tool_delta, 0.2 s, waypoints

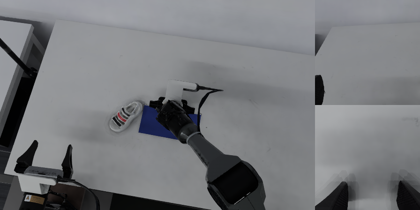R 50 915 326, 7 89 45, 98 1 -17, 43. L -290 770 147, 12 21 97, 99 4 -13, 88. Camera 930, 0 94 34, 100 0 0

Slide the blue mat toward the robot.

R487502492499498500499 L509501511501499509500
